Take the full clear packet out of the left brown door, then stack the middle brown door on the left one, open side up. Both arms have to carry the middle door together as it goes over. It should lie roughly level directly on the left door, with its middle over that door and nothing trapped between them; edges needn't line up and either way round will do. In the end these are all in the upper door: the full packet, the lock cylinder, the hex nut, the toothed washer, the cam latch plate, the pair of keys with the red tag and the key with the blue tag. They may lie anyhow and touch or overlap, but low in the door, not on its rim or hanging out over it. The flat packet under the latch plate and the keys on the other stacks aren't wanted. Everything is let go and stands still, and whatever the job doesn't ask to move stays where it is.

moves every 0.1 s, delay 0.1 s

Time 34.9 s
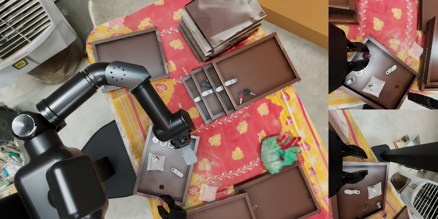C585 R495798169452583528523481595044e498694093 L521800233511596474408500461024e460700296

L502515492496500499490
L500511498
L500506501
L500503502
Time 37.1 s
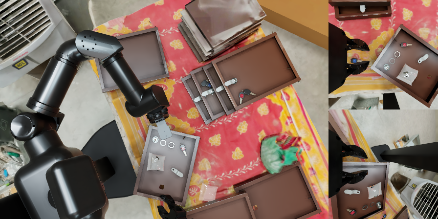C585 R495798169452583528523481595044e498694093 L491798268505599487407500463039e437694318

L473510531505500502500
L482510519503501501500
L489509512502501501500
L495504504
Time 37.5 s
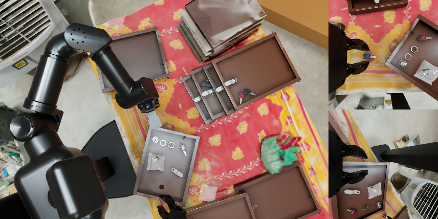C585 R495798169452583528523481595044e498694093 L482802279503600493407500464039e429692322

L499501501
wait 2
L500501500
L500504500
L500508500
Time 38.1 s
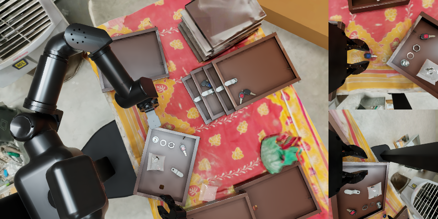C585 R495798169452583528523481595044e498694093 L481803280503600493407500464039e428693323

L500511500
L500510500
L499507500
L500504500500500500460
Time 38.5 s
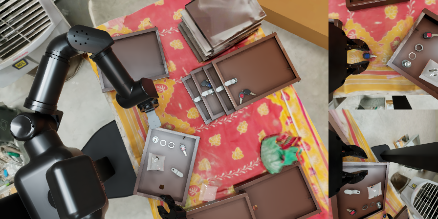C585 R495798169452583528523481595044e498694093 L481807280503600493407500464039e429694322

L500502500500500500460
L500500500500500500470
L500500500500500500476
L500500500500500500476
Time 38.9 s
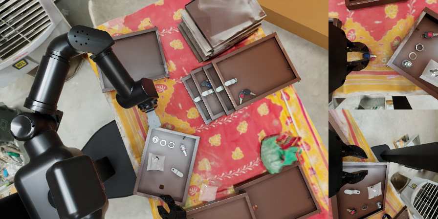C585 R495798169452583528523481595044e498694093 L481807280503600493407500464024e429695322

L500500500500500500476
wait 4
L502495497500498500490
L503490494499496499490
L510482483497492497490
L514477476496488497490
L523479461496486496490
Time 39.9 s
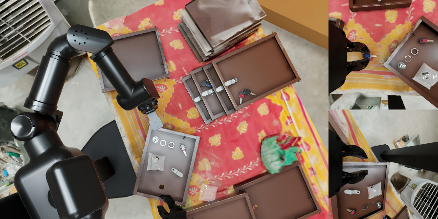C585 R495798169452583528523481595044e498694093 L483803276505600492411501455024e431696321

L529484450496485495490
L532492439494484496490
L535497437494484496490
L535499435494484496490e538516466
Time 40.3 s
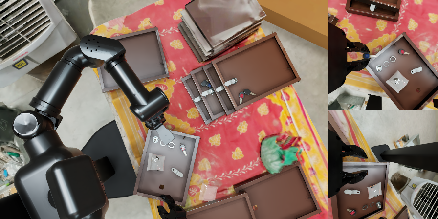C585 R495798169452583528523481595044e498694093 L494798256514598489423504436024e441706314

L534500436494484497490e536508465
L531505447496484497490
L527509451496484497490
L516515464496485497490
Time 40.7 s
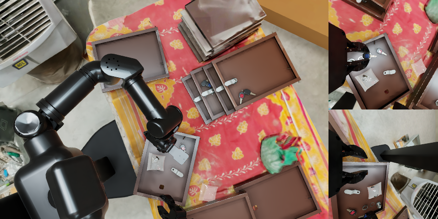C585 R495798169452583528523481595044e498694093 L508798232523596486440503420024e453712301

L510519474496487497490
L504518486497491499490
L501513491498494500490
L501506498499497500490
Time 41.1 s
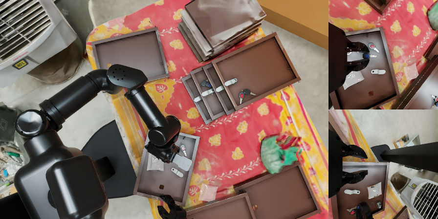C585 R495798169452583528523481595044e498694093 L513804223529595486454501411024e455720295

L499502499
hold
hold
L500499500500500500516
L500499500500500500516
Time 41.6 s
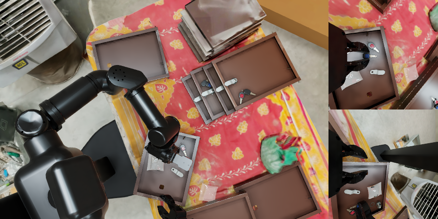C585 R495798169452583528523481595044e498694093 L513805222529595486455500410024e454721295

L499495505500498501514
L497490510501496502506
L494486527502493505500
L490484540503490508500
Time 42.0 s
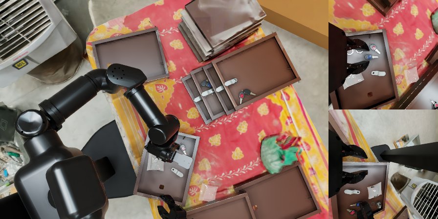C585 R495798169452583528523481595044e498694093 L511803225526596488459499409038e453720297

L490488553504488508505
L488492556503489508505
L490496545503492506505
L494498531502494504500
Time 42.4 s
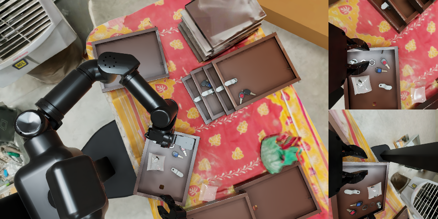C585 R495798169452583528523481595044e498694093 L506799245516599495473499404042e449715305

L496500512501497502500
L499500505
L500500499
hold
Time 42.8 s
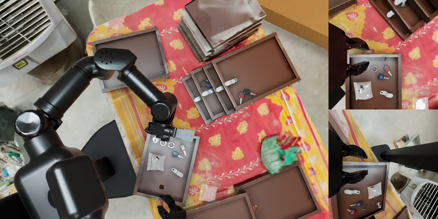C585 R495798169452583528523481595044e498694094 L505799251514599497477500403044e447714307

hold
R500503500 L500503500
R500506501 L500506501
R500512502 L500513501
R499516502 L500518501
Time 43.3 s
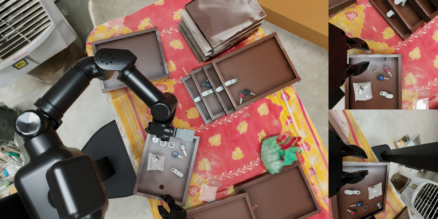C585 R495799169452583528523481596044e499695094 L505800251514599497477501403044e447714307

R499514501 L499516500
R499510501 L499511500
R499506500500500500488 L499506499499500500487
R499504499500500500488 L499503499499500500487
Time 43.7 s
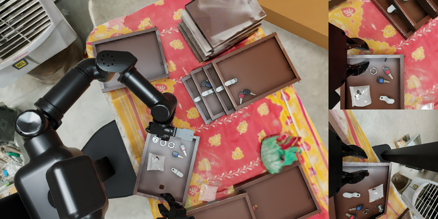C585 R495804170452583528523481596043e500698095 L505805251514599497477500403043e446717306

R499502499500500500460 L500501500500500500460
R499502500500500500463 L500500500500500500464
R499501500500500500474 L500500500500500500476
R499501500500500500483 L500500501500500500487
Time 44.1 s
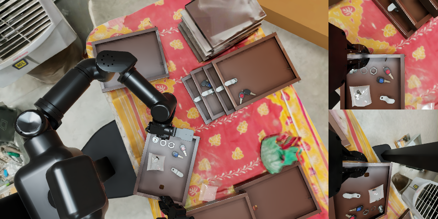C585 R495804169453583528523481595018e500699095 L505806251514599496477500403014e446717306

R499501500500500500483 L500500501500500500486
R499501500500500500483 L500500500500500500486
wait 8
R498499501 L500498501
R498497502 L500496502
R497491506 L499490506
R497485509 L498484509
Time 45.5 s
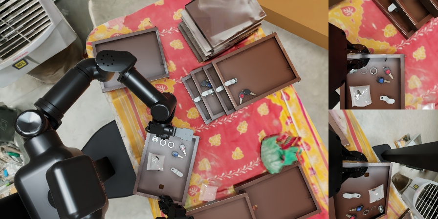C585 R495804170453583528523481595018e500698095 L504805251513599496477500403014e446717307

R496481517 L497480518
R493480523 L495478524
R490482533 L492481533
R489485539 L491484539
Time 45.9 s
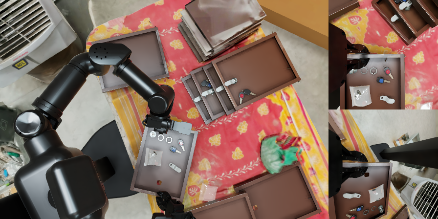C585 R492797178452583528524482595018e500698095 L501799259513599496477499403014e441713312

R486489546 L488489546
R484493549 L487492549
R483495551 L486494551e472485518
R483495551 L486495551e473484516
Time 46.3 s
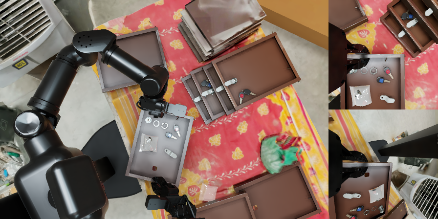C585 R486794196453584528524482595018e505707101 L496796277513599496477499403014e430708320

R483496551 L486495552
R482496551e509545535 L485496552
R482496552e506545539 L486496552
R481495552 L485496552
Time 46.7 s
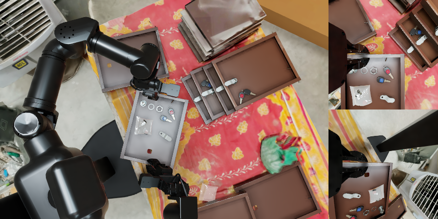C585 R480794216453584527523482596017e510723114 L489795297513599495477499403014e419704325

R481496552 L486496552e476483508
R482496552 L486496552e477481506
R482497552 L486496553502500500490
R482497551 L486497552
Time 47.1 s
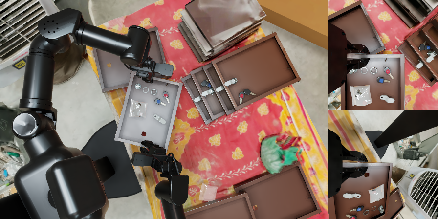C585 R473793236453584528524482595017e511736133 L483795318513599496476499403014e409699328

R482497551 L486498551
R481497551e492517554 L485498552
R481497551e489514554 L485498552
R481497551 L485498552
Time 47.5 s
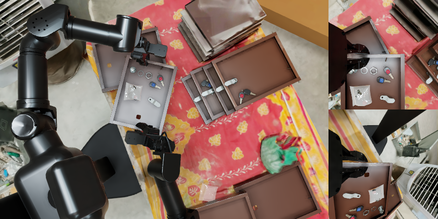C585 R467793257453584528524481595017e510743155 L476794338513599496476499403014e402696329

R481497551 L486498552
R482497551 L486498552
R483500545 L487500546500500499490
R485502540 L489502541
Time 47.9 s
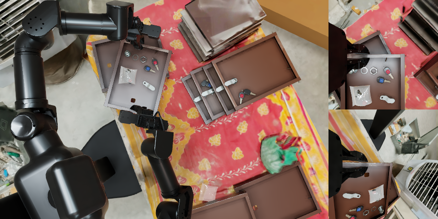C585 R460794277453584528524482595017e505745174 L470795358513599496476499403014e398695329

R488505530 L492506531
R491507523 L495508524
R493507513e499494513 L498509514
R495507507e502494507 L500508508
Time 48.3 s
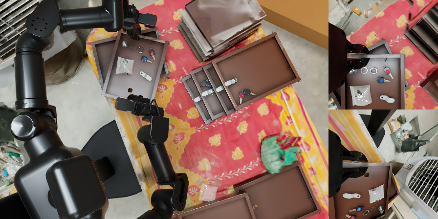C585 R456797288453584528524481595017e501744185 L466798369513599496476499403014e399697329

R497505503 L501506503
R497502502 L502504503
R497501501 L502503502
R497502501 L502503501
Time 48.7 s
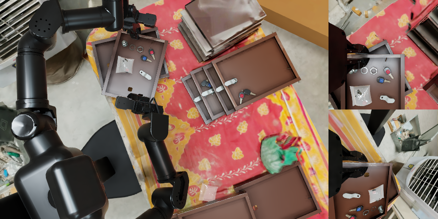C585 R456799289453584528524481595018e501743187 L466800370513599496476499403014e400698329

R497502500e504496501 L502501501
R497502500e504496501
R498502499
R498502499
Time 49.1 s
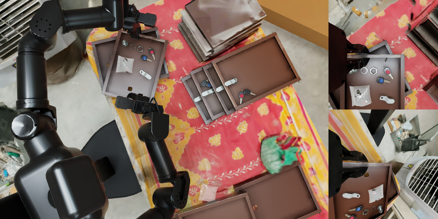C585 R456799290453583528524481595018e502742187 L466800371513599496476499403014e400698329

R498502499
R498502499
R497502499
R497502499
R498501499500500500525 L501500499500500500528
R498500500500500500525 L501500499500500500528
R498496499500500500522 L501496499500501500524
R500492500500500500510 L501493499500501500510
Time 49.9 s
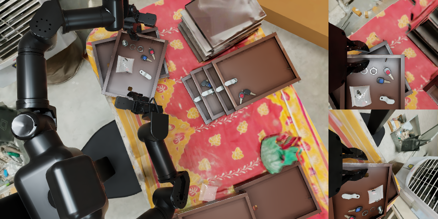C585 R455799289453583528523481595035e502742187 L466800371513599496476500403035e400698329

R503482499 L499482500
R507474497 L497473500
R510467496e517484497 L499466501
R512466494e519482496 L499464501
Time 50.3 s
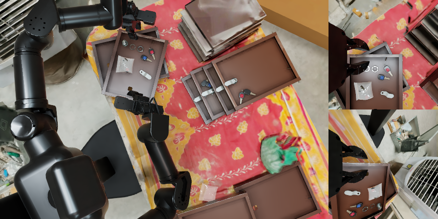C585 R456792288452583528523482596041e505740187 L466793371513599496476499403041e397695329

R514473496 L498471501
R510481496 L498479501
R506490497 L498490500
R503495499 L500497500
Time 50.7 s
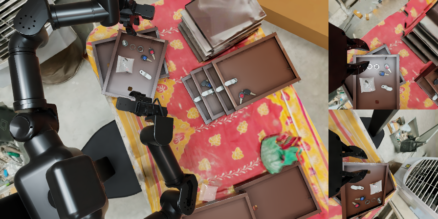C585 R460783286453584528523481595041e509735186 L465782371513599496476500403041e394692329

hold
hold
hold
hold
hold
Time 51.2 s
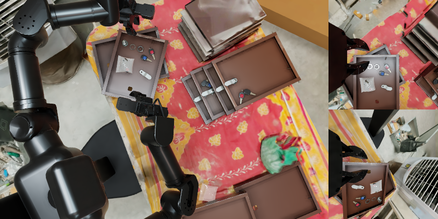C585 R461783286453583528523481595041e510735185 L465782371513599497476500403041e394691329

hold
hold
hold
hold
